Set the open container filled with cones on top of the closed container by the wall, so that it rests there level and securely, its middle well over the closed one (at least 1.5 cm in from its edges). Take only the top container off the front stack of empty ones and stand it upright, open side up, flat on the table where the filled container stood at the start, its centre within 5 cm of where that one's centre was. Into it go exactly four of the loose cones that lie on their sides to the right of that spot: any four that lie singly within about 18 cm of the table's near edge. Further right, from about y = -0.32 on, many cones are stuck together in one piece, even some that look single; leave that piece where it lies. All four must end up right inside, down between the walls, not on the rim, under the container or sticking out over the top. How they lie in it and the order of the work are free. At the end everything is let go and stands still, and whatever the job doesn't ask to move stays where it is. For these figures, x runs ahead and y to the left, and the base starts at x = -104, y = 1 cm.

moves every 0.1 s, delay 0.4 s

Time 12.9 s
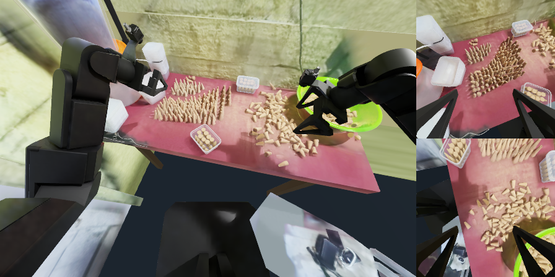C560 R565578310464592517540499591100e635553248 L456570343535573559586500449099e405584262

R489501500498503498500 L495501504496501503460
R478500500497502496500e496488522 L489500510493501505460e475468513
R470499501497503495500e493482533 L482502514490501507460e466455517
R465499500497503493500 L475504517489501511474
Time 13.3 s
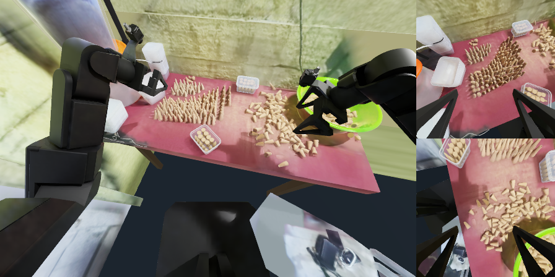C560 R565578310465592516542500591100e635553249 L455570343534574558586500449093e404582262

R460502498496503493500 L476505518487501510490
R466501498498501495500 L485506514489500507500e482457516
R469501499498501495500e481479539 L479504515490499508500e484456515
R468503500496505493500e476474544 L480505514488501508500
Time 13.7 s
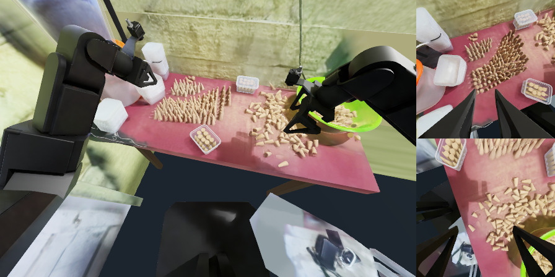C559 R557578312473595512550503586100e633547261 L451569348529582549584502446022e396569269

R468500500497502494500 L480504515490500508500
R464502498497500495500 L480503515490500507500
R465507498495505494500e462479542 L478506514488500508500
R468503501497503494500e463477539 L477504515490499508500
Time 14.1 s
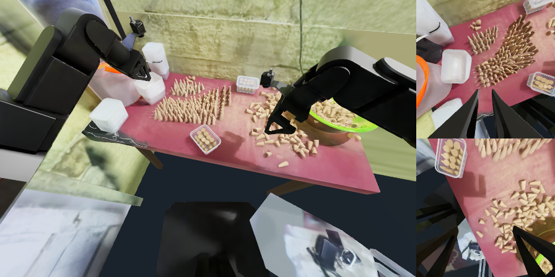C560 R545580311482598509559504581100e625541273 L446572351522591534582501443023e389553275

R468504502497502494500 L480502513492499507500e503462514
R469510502494506493500 L482506510491499507500e505464514
R469510502495504494500e458486529 L483504509493499508500
R468507504497503494500 L488503509497499503500
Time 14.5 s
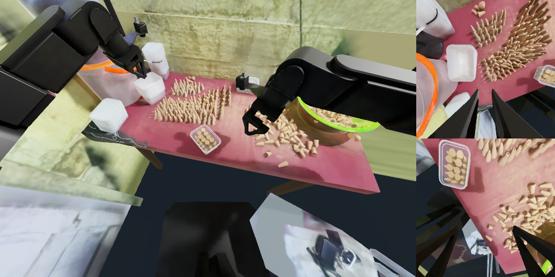C560 R533582309488599504562504578100e615535288 L441572355516596522581500441023e389540280

R471510505497506493500 L495507507
R471511504496505495500 L499507506e503484505
R469512502496504495500e455489518 L503510505503501497500e499485501
R471512504496507493500e454487516 L499509505507500497500
